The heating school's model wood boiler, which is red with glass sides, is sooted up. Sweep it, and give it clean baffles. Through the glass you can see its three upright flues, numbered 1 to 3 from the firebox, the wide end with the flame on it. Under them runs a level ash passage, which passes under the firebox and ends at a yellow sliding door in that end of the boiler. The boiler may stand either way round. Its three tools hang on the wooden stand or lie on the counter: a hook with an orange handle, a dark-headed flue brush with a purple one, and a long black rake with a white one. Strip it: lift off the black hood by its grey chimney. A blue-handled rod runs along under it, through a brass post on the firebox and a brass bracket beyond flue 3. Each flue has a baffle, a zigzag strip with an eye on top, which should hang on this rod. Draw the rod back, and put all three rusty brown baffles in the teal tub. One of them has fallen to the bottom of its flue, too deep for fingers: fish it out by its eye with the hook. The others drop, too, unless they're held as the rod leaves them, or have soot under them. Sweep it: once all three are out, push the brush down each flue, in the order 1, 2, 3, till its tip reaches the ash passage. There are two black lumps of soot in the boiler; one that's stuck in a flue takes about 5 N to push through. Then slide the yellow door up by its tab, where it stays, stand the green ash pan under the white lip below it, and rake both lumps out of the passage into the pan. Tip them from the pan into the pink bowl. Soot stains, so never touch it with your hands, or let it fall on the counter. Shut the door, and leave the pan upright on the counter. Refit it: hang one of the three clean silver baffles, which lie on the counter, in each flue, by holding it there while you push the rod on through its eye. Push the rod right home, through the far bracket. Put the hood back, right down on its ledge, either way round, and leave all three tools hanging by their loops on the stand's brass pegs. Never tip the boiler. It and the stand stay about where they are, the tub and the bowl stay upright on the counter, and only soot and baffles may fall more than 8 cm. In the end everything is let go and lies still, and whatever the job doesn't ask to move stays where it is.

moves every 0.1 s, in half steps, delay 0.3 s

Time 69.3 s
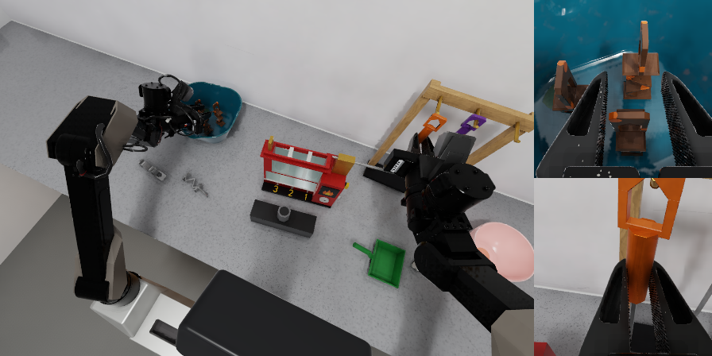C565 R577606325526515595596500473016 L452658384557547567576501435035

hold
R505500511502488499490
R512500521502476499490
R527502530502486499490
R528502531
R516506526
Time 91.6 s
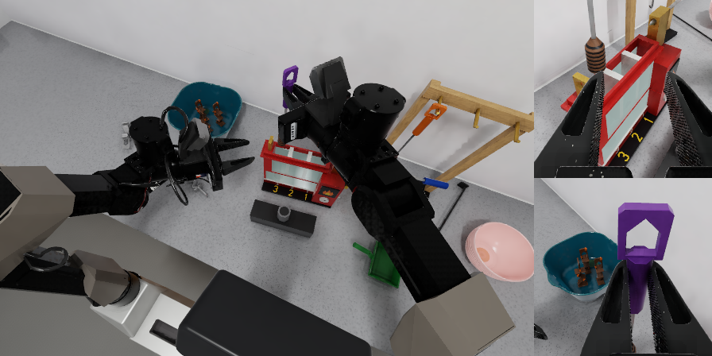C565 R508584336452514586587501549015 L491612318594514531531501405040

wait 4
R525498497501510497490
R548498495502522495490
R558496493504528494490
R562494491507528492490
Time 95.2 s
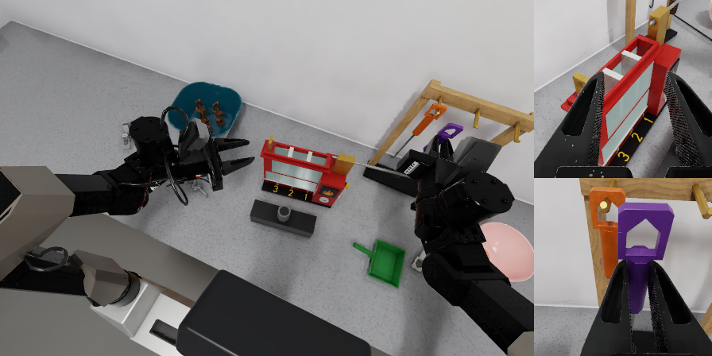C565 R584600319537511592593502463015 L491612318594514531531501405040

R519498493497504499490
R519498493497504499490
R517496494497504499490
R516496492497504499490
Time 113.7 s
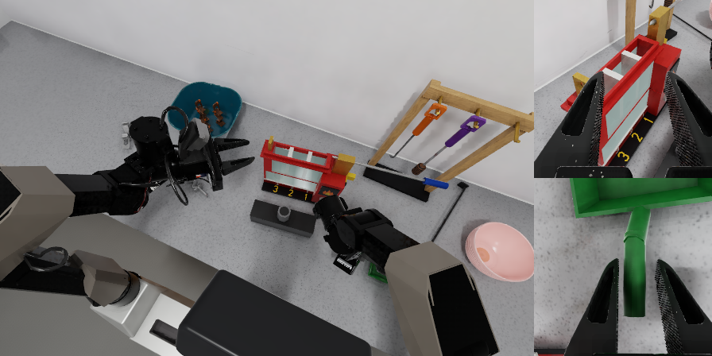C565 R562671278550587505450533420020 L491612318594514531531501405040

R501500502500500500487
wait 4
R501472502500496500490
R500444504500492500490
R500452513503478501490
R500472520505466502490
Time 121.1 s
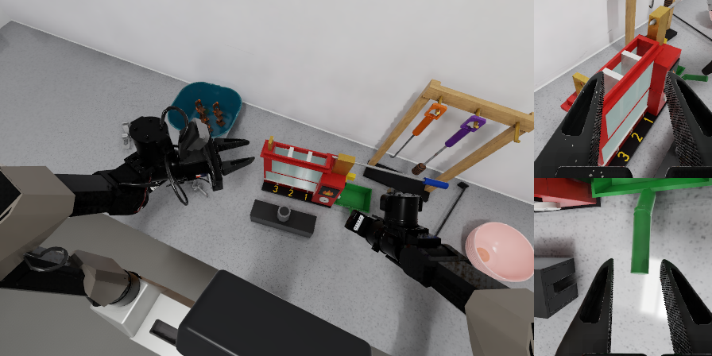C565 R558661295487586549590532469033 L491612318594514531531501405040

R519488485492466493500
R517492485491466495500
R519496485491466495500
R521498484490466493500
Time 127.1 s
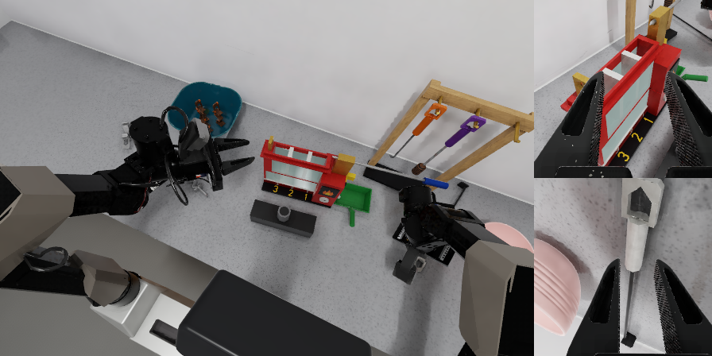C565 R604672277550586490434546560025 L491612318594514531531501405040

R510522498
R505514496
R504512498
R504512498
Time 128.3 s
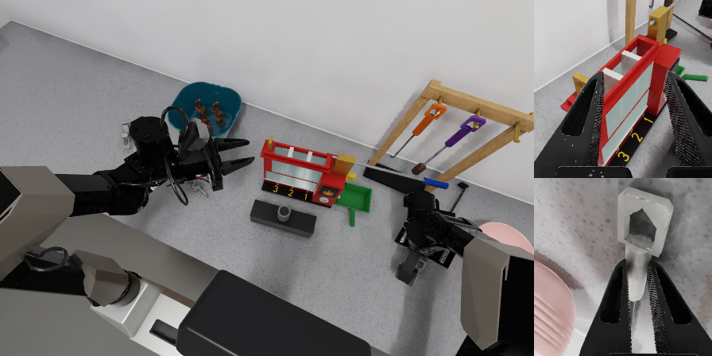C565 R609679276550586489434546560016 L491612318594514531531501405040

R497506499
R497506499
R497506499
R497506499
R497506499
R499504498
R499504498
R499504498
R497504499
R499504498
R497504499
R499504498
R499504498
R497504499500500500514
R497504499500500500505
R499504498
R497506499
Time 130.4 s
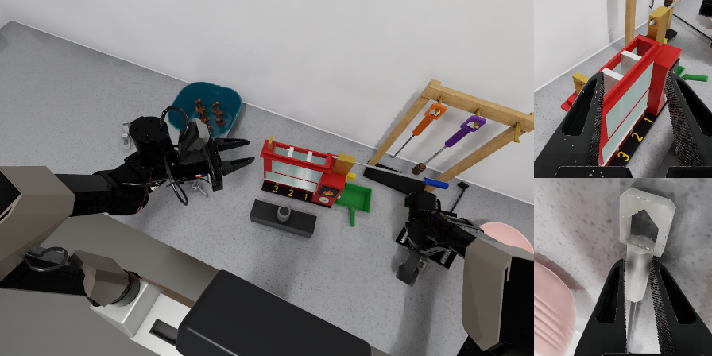C565 R609679276550586490434545560019 L491612318594514531531501405040

R499508498
R499510498
R500512496
R500512496
R500512496
R499510498498500501480
R500512496498500501480
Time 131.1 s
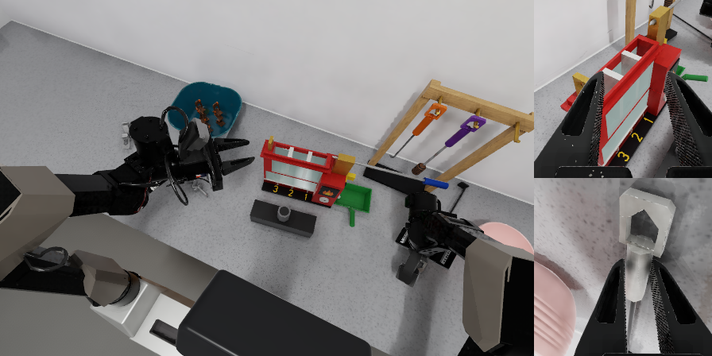C565 R609679276550586490434545560019 L491612318594514531531501405040

R500510496497500499485
R500510496497500499485
R502510495497500499485
R500510496
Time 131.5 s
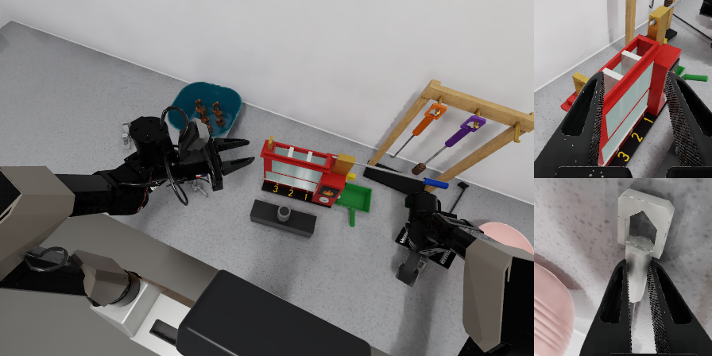C565 R609680276549587491433544560016 L491612318594514531531501405040

R500510496
R502510495
R500510496
R500510496
R500510496
R500510496
R502510495
R500510496
R500510496
R500510496
R500510496
R500510496
R500488496
R500468496
R501448497
R503434503
R506446508505502496490
R507466510506502495490
R506480508505500496490
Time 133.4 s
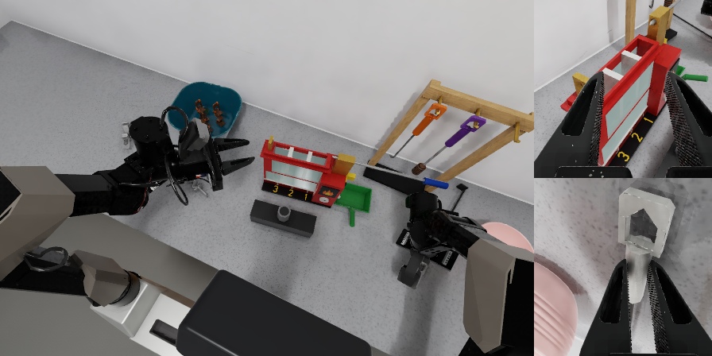C565 R608677274547587487432546558016 L491612318594514531531501405040

R505484506505500496490
R504484505504500494490
R504482505504500494490
R503488503
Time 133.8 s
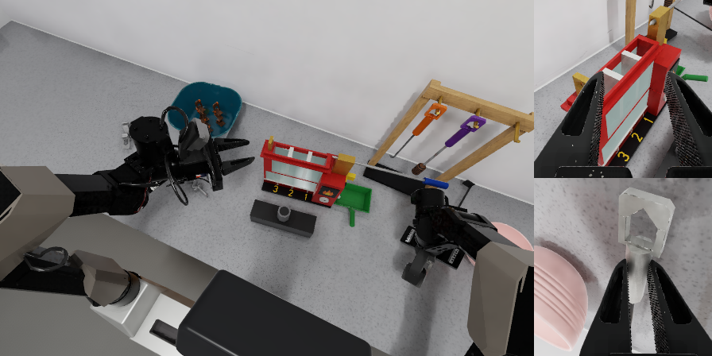C565 R608673275547587488433545559016 L491612318594514531531501405040

R503490503
R501494502
hold
hold
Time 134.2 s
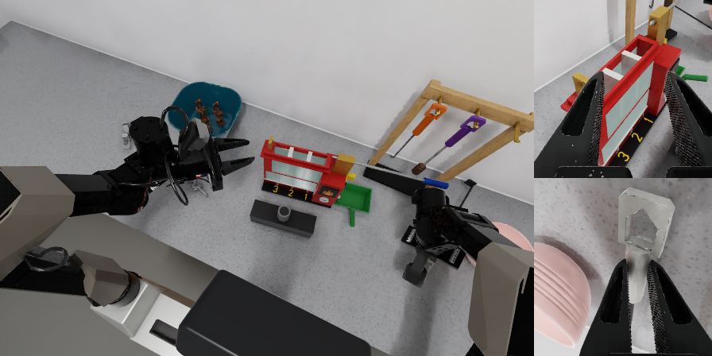C565 R609672275549587488433546559016 L491612318594514531531501405040

hold
hold
R500484504512512497490 L515514489512504508490
R497468508522524494490 L531528477526508514490
R498456510525526493490 L543536465529512515495
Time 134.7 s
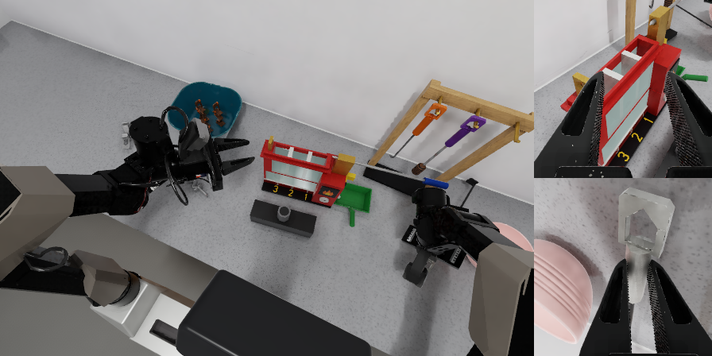C565 R609671275549586489434546559016 L491612318594514531531501405040

R495458509525526493490 L546542461527514516500
R497460508528528494490 L546544461527514516500
R497460508526526495490 L545542464527514516500
R499460507527526496490 L544544462526514519500
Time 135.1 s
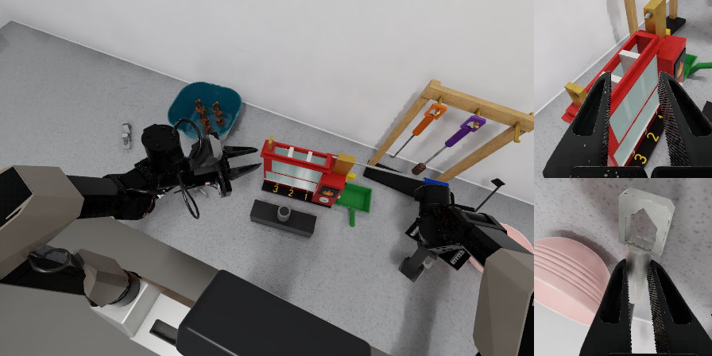C565 R609666277551586493447538576016 L496615315594516531527522406031

R498460510527526496490 L544544462528512518500
R498460510527526496490 L546542461528514518500
R498462510528526498490 L546542461527514516500
R500464509529526500490 L547540463527512516500
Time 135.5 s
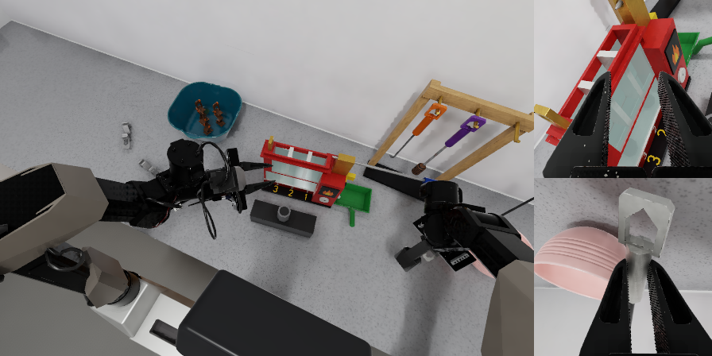C565 R608658278554584499466523591016 L504622309594520528516545412031

R500464509529526500490 L547542463530512517500
R500464509527526501490 L546540461530514517500
R500464509528526503490 L546540461528514518500
R502466510528526505490 L547540463527514516500
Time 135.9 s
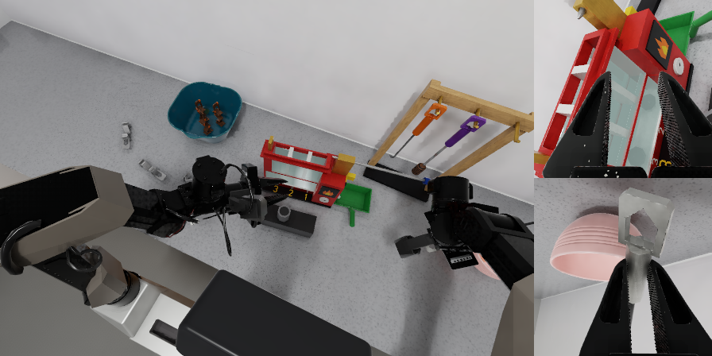C565 R608651280555583505486503599016 L512629303593525527504565424031

R502468510528526505490 L547542463527514516500
R502470508529526506490 L544544462530512517500
R503472507528526509490 L546542461530512517500
R506472508527526510490 L546542461528512518500
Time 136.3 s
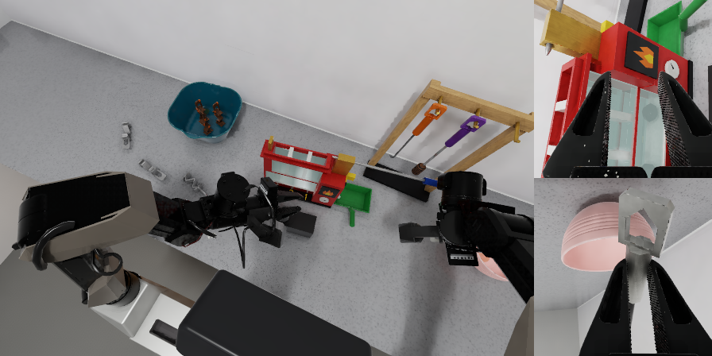C565 R608644282555582511506483598016 L520636297592530526491580440031

R508472507527526510490 L546542461530512517500
R507476506527526510490 L545544459530514517500
R507476506527526512490 L543546460528514518500
R508478507526526514490 L528532474516508510500
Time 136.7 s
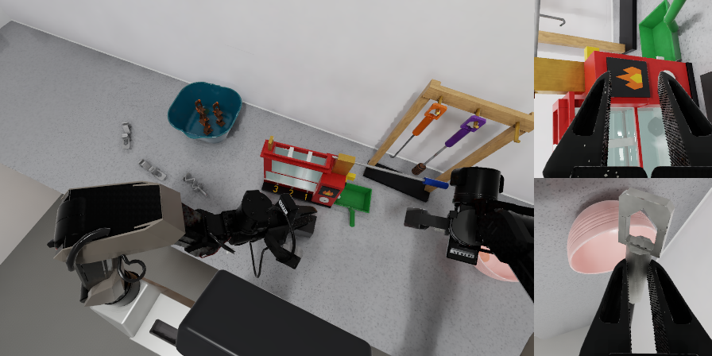C565 R609638284553583518526464590016 L528642292590534527478589461031

R508478507526526514490 L513518485504504505500
R510480507525526515490 L503508497
R510480507525526517490
R511482506525526517490
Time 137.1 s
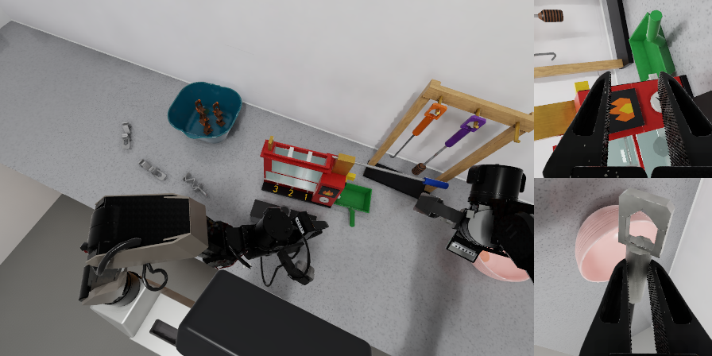C565 R609634285550584524546452574016 L534649287588538527467592477031

R511484504524526518490
R509484505522526519490
R509484505522526519490
R509488505521526521490
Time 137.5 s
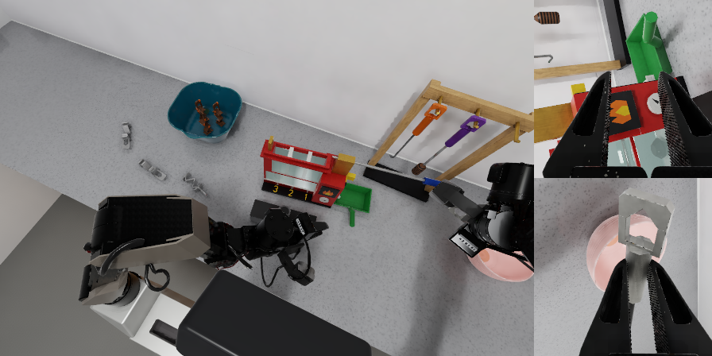C565 R611631286544585530565447554016 L534650286588539527467592477031

R511488504521524521490
R511490504519524522490
R511492504520526524490
R511492504518526525490
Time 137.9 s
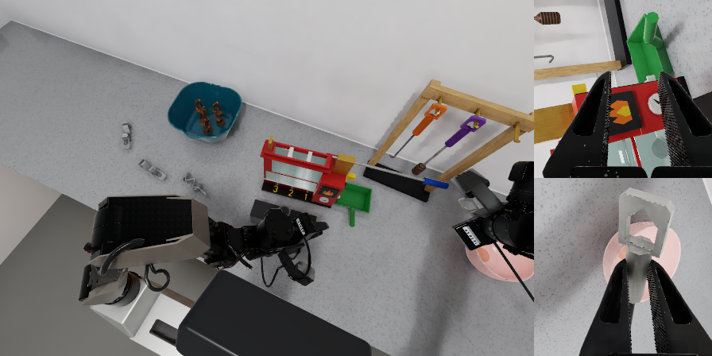C565 R612629288538585536581451532016 L534649286588538527467592478031

R512494503515526524490
R511496504515526524490
R511498504514524526490
R511500504513524527490
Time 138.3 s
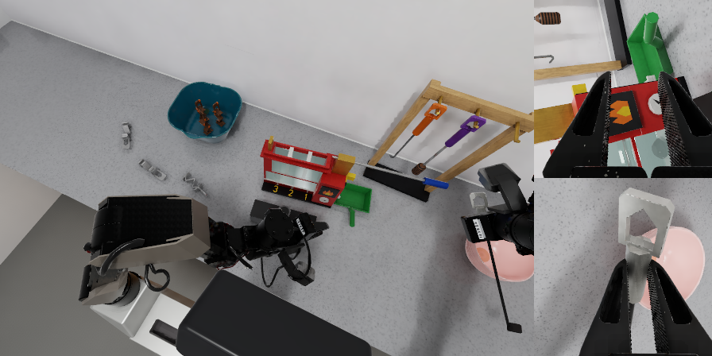C565 R613627289530586541592463509016 L534649286588538527467592478031

R511500506513526527490
R510504507513526527490
R511504504510526526490
R511506504508526527490
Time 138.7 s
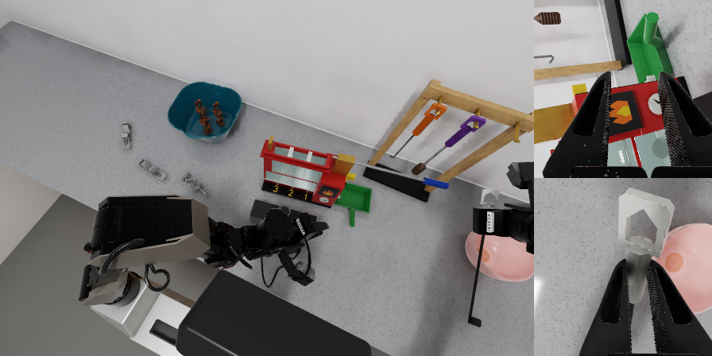C565 R614625290522586546598482488016 L534649286588538527467592478031

R510506507509526529490
R510508507507526530490
R511510506506526528490
R512510508506526528490
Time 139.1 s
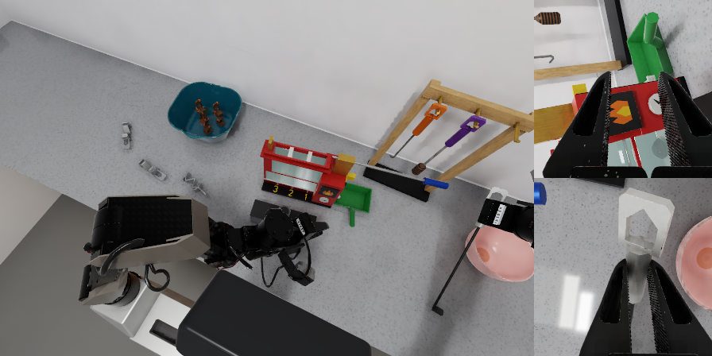C565 R615626291514586550595503469016 L534649286588538527467592478031

R510512508504526529490
R510514508503526530490
R510516508502526528490
R510518508502528528490
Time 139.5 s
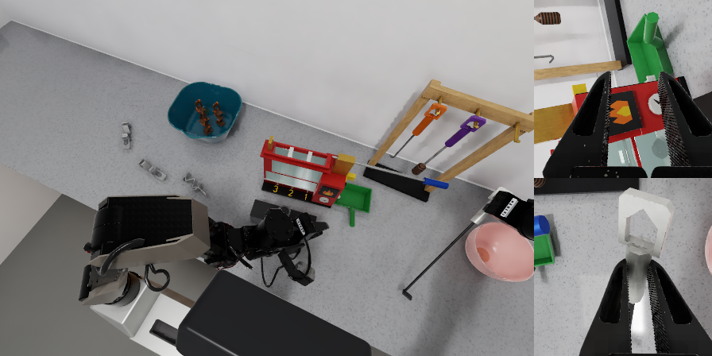C565 R616627292506585552584524452016 L534649286588538527467592478031

R509520511500528529490
R511524510499528527490
R512526512498528525490
R509528511496530526490
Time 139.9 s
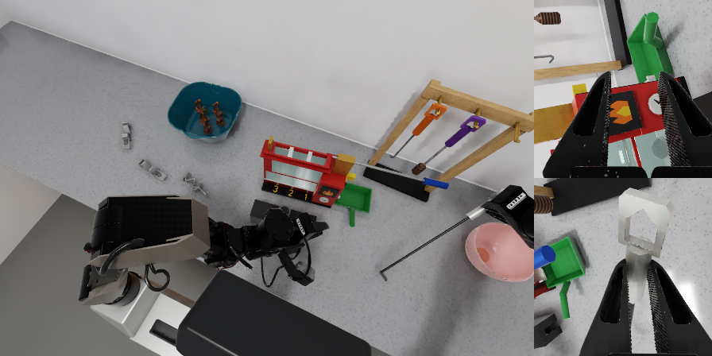C565 R618630294499585553566541437016 L534649286588538527467592478031

R510530513496530526490
R510538513495530522490
R513542514494532520490
R511546515495534518490
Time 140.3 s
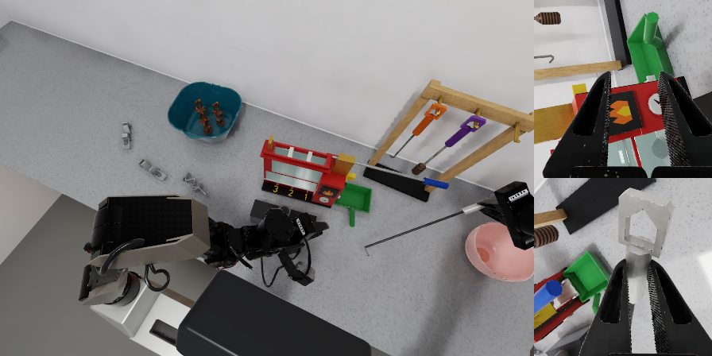C565 R619634297495585553542550424016 L534649286588538527467592478031

R511550515494534516490
R508554512493530514490
R506550513494526511490
R504542509495522509490
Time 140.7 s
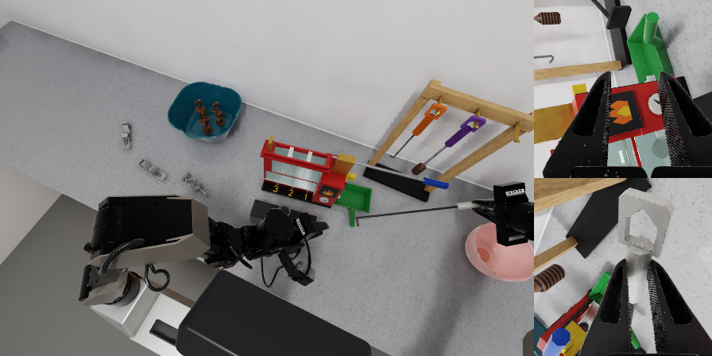C565 R622642299496585552514552416016 L534649286588538527467592478031

R503534507496516506490
R503528505495512504490
R503522505497510503490
R501518506499510503490
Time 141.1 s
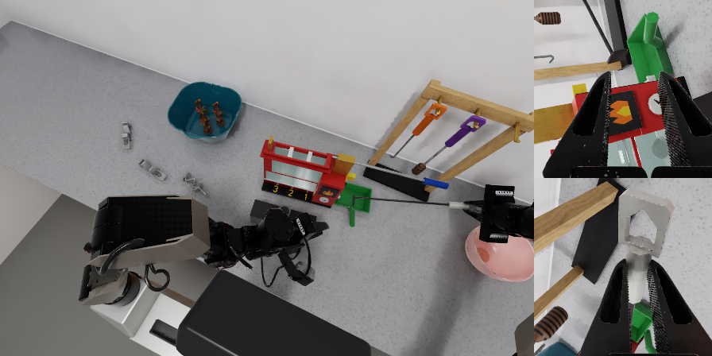C565 R623650301499587549493549413016 L534649286588538527467592478031

R502518504498508501490
R499520503496508502490
R502520504497508503490
R500514504
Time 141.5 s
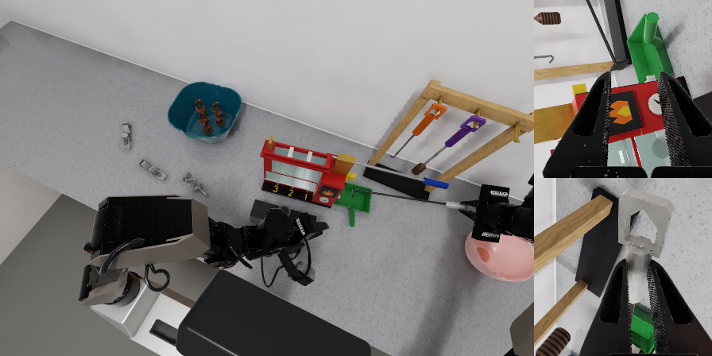C565 R624654302502588548486548413016 L534649286588538527467592478031

R501510502
R500504500
hold
hold
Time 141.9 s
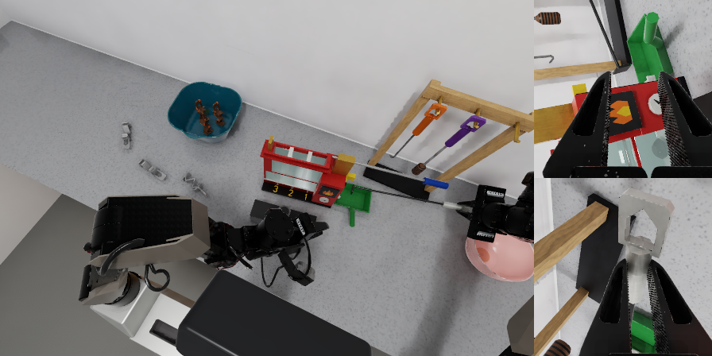C565 R624657303503588547481546413016 L534649286588538527467592478031

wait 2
R490502502501502502490
R481504502
R473506504502500504490
R471506504
R471510504501500506490
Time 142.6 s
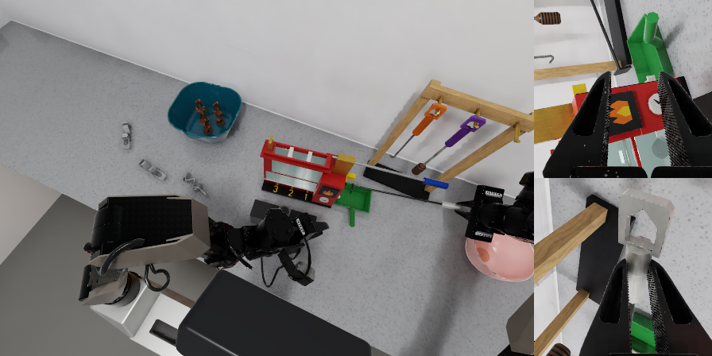C565 R623657303502588547480546414016 L534649286588538527467592478031

R471512504501500506490
R476512505
R486508502
R488504503502500504490
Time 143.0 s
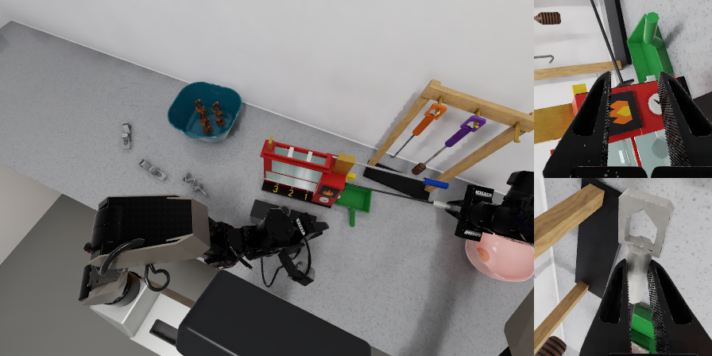C565 R618659304500588548478547414016 L534649286588538527467592478031

R488504503
R486506504
R484508503500498504490
R484508503
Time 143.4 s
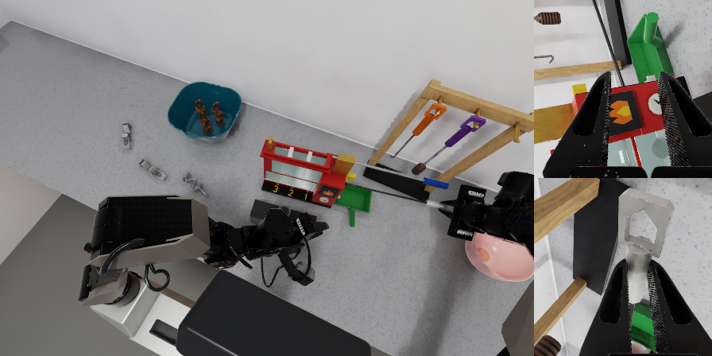C565 R616660305499588548477547415016 L534649286588538527467592478031

R490508502
R494506501
hold
hold
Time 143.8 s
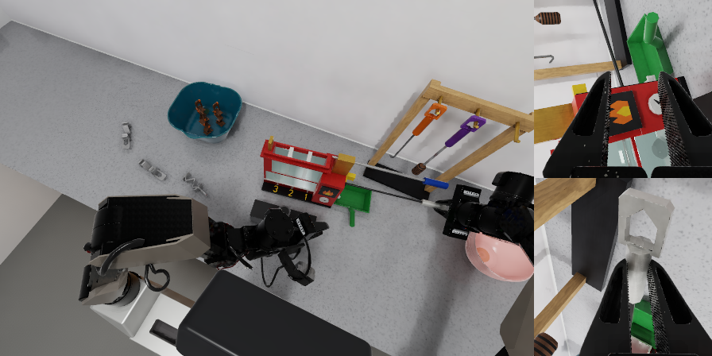C565 R613661305497587549477547415016 L534649286588538527467592478031

hold
R480506505501500502490
R461508511
R445508514500498504490
R443502515
R443500515
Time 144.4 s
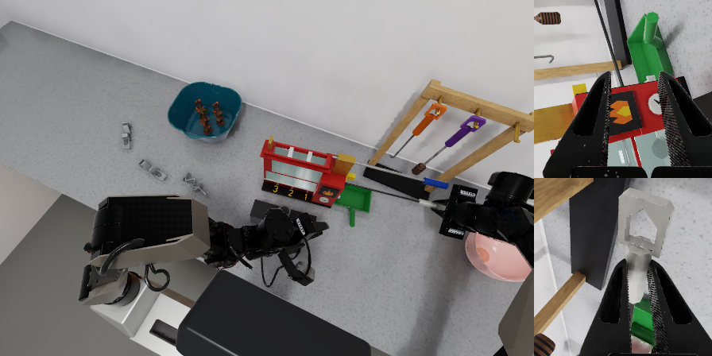C565 R611662306497587549476547415016 L534649286588538527467592478031

R441500516503498501490
R438500518
R441500516
R439498517
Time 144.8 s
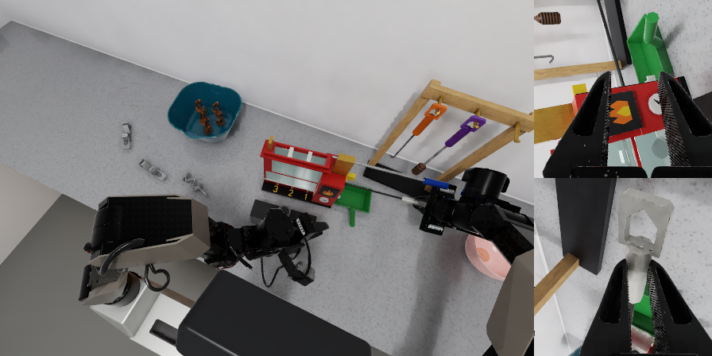C565 R600663309495587549475546415016 L534649286588538527467592478031

R438498518
R438498518
R438500518
R439500517
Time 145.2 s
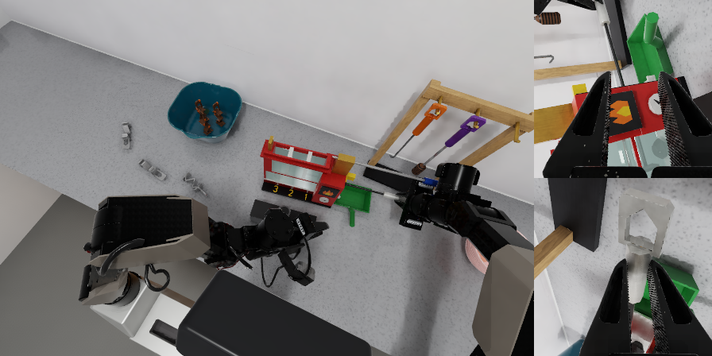C565 R588664313494587550475547415016 L534649286588538527467592478031

R439500519
R439500519
R439498519
R463498510
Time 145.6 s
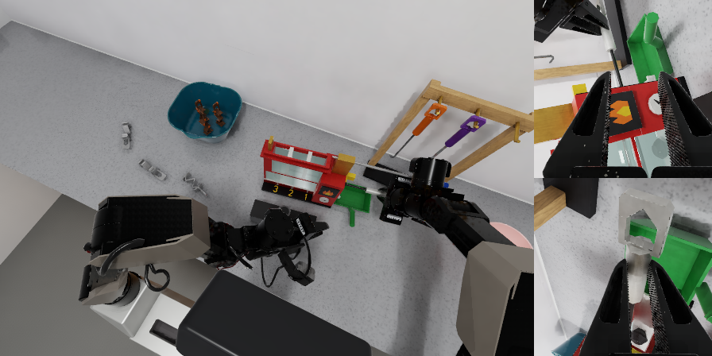C565 R576663316494586550475547415016 L534649286588538527467592478031

R486498504
R499494503497502488490
R499488503491502476490
R489486505495498485490
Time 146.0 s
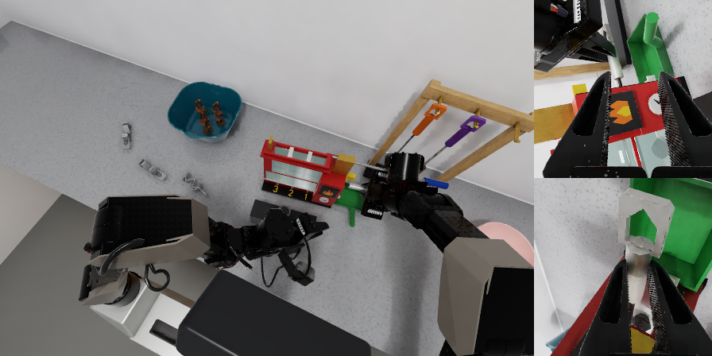C565 R566663319493586550476548415016 L534649286588538527467592478031

R489492505
R516500497
R537502490
R549506486
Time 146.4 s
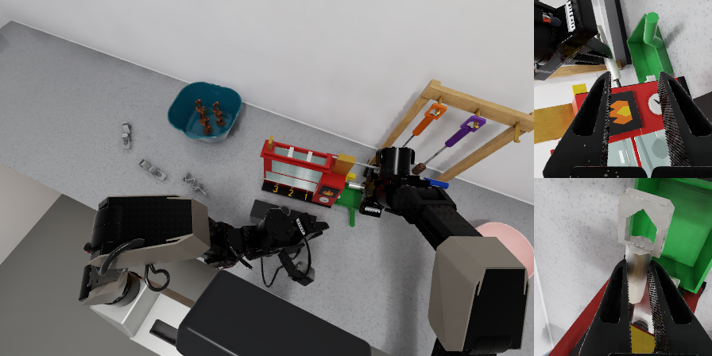C565 R566661319503588547480547414016 L534649286588538527467592478031

R551502486
R548500485
R548500485
R550500484
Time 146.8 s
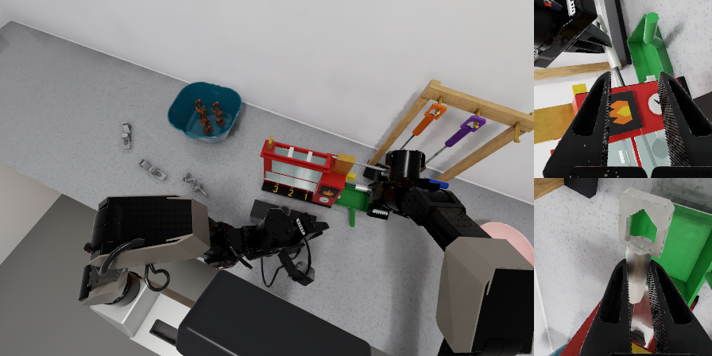C565 R572662317503588547480546414016 L534649286588538527467592478031

R550500484
R550500484
R550500484
R549500486
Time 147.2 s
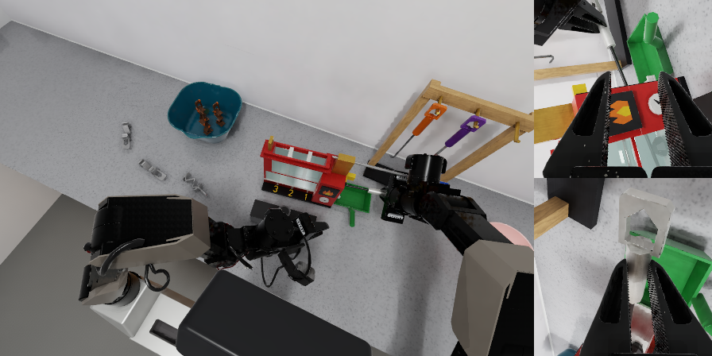C565 R581663315503588547480547414016 L534649286588538527467592478031

R551498486
R551498486
R550498484
R546498485
